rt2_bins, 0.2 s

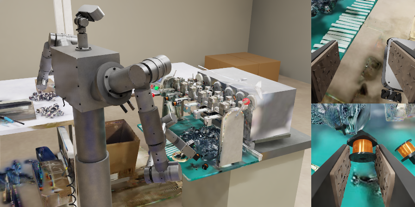R 421 -208 47, 70 -11 -71, -19 -98 -3, 24. L 341 291 169, 16 -75 -64, -98 -21 0, 50. Camera -563 -1214 843, 55 76 -34, 81 -59 0

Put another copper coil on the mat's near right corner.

0 128 129 130 129 127 129 255 128 128 128 128 128 128 91
